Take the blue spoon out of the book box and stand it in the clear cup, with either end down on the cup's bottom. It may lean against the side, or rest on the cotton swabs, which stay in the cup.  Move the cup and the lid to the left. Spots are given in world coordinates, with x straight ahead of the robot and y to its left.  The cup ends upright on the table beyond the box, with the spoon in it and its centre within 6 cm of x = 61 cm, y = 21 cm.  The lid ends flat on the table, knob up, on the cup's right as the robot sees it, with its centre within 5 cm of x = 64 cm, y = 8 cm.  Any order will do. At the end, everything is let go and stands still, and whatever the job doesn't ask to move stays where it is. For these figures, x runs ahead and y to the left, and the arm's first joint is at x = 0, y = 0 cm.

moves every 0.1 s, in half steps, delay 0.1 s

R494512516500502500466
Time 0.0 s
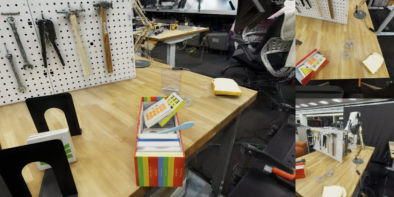C529 R561526380454570555576499565074

R486522533500502500466
R476540554500502500479
R471560571497504497500
R470570575496504496505
R467570575
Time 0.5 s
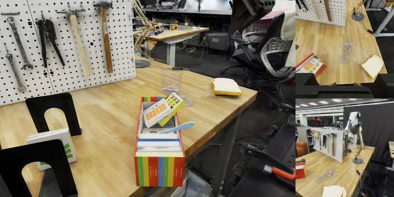C529 R558530388455569557578499563041

R464564575499500499500
R463560577500500500500
R469542558
R470542559501500501500
R469546564
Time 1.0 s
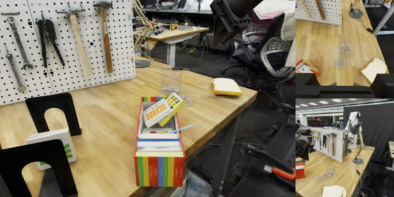C529 R553540400457570557579499561040

R464558575500502500500
R474556555
R476558554
R476556559497502497500
R470562575
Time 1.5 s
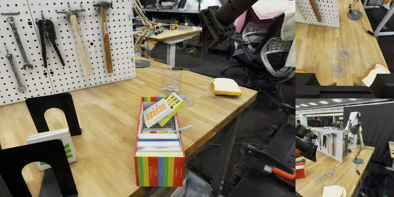C529 R548547411457569559581499559040

R479558556
R481564550496502496500
R479566553
R472570569497502497500
R481566553
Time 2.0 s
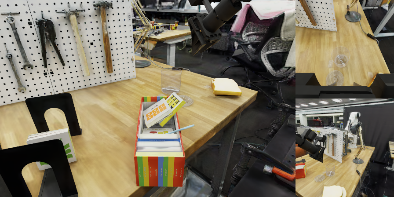C529 R542553424458568560582499558040

R488568546494502495500
R488564540494502495500
R484562545496502496500
R490564537494502495500
R496564529493502496500
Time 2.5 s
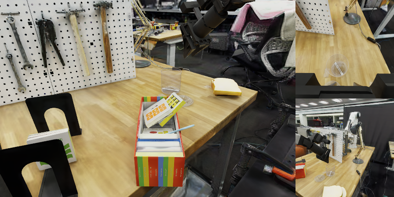C529 R537559434458567561582499557040

R499558518491502495500
R501554514493502496500
R499552513493502496500
R501554511491502495500
R501558514491502495500
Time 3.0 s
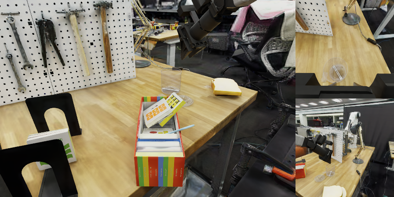C529 R536561438459567562583499556040

R502558513491502495500
R505560510490502493500
R506556505490502493500
R507554501490502493500
R510552495490502493500
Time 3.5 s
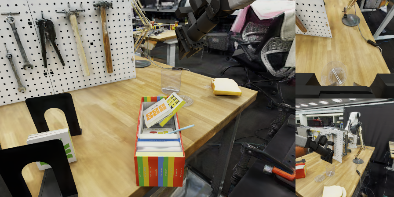C529 R534563441458566563583499556040

R511554494490502493500
R511554494490502493500
R510554492490502493500
R508550494490500493500
R508536494493500496500
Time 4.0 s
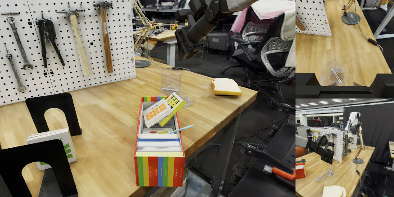C529 R535566441459568561583499556040

R505518494
R504502496
R503500494
R501500496
R503500494
R501500496
R501500496
R501500496
R501500496
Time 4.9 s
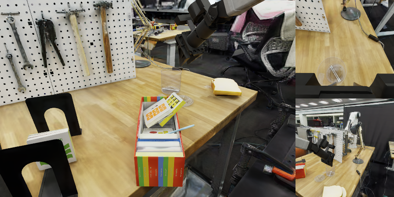C529 R536570441461570560583500555040

hold
R499492499
R499490501
R499492501
R499492501
R499492501
R499492501
R499492501
R491498516
R482504532
R473516548
R470538554
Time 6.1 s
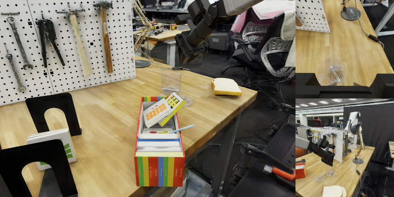C529 R534568443460569561583499555040

R485560532494502495500
R495578514488502492500
R500576508488502492500
R496564513493500496500
R495552512496500496500
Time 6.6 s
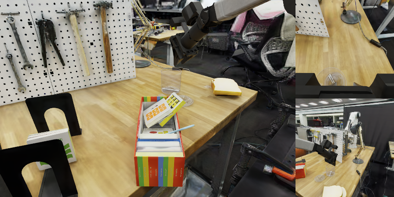C529 R531573449460568561583499555040

R496546513
R494542516
R494542516
R494546516
R494548513
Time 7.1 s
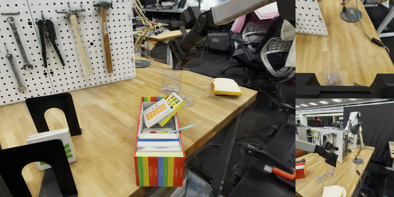C529 R530576450460569561583500555040

R495544512
R496536510
R496530510
R496526510
R496526510
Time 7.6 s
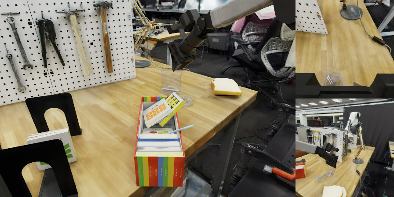C529 R530578450461570560583500555040

R496526510
R498524509
R500518506
R500506506
R500496506
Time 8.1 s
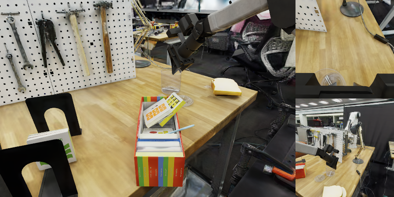C529 R529583450461571559583500555040

R499492507
R499494504
R500494503
R500496503
hold
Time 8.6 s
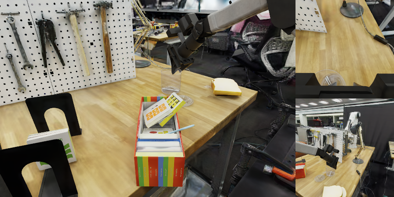C529 R529582451461570560583500555040

hold
R501498501500500500460
R501498501500500500460
R500498500500500500474
R500498500500500500494
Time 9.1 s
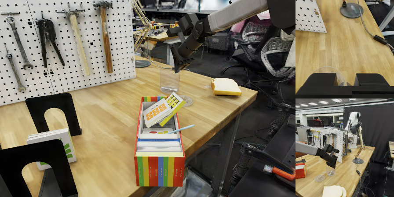C529 R529582451461570560583500555006

R501502499500500500495
R501500499500500500495
R501482499
R501462499
R498434496
R495410493
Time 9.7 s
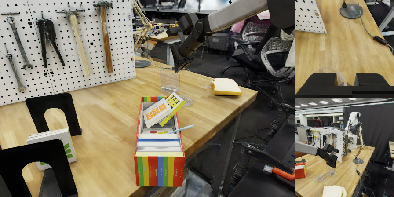C529 R529581451461570560583500555006

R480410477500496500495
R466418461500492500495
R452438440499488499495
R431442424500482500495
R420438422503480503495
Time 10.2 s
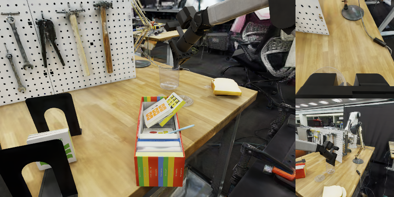C529 R526576449461572558582499557006

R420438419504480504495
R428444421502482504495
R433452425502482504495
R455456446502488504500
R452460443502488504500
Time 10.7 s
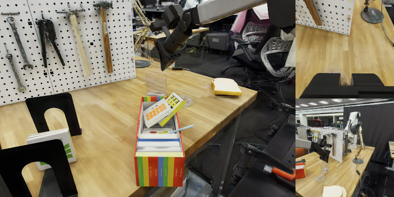C529 R511574436454571553575499566000

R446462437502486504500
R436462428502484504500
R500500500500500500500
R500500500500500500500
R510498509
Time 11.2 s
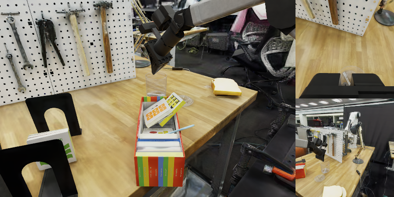C529 R502574428450571549570499572000

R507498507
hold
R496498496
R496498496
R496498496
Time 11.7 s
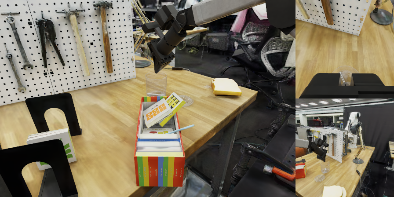C529 R505574431451571551571499570000

R506492511500502500540
R517488526501506501540
R532484545500510503532
R542492552497512500510
R543504542496510499500
R539532525493508496500
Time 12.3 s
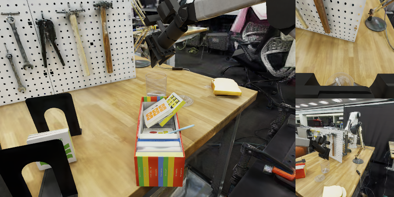C529 R506567438450566555574499568040

R530558506490504493500
R515572495488502492500
R508580488490500493500
R506580487490500493500
R505566488491500495500
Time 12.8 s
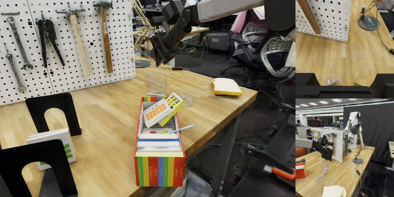C529 R511571442453567557576499565040

R502558491493500496500
R502554491494500497500
R502554489494500497500
R504556487494500497500
R504558487493500496500
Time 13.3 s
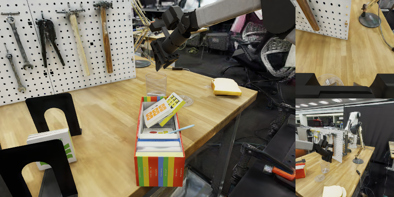C529 R510575443453567557576499565040

R504554487493500496500
R504548487493500496500
R505542486493500496500
R505540486493500496500
R505540486493500496500
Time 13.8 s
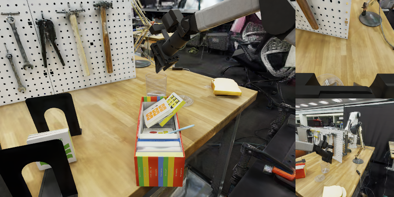C529 R510577443453567557576499565040

R505542486493500496500
R505538486493500496500
R504528487494500497500
R501514493
R497500497
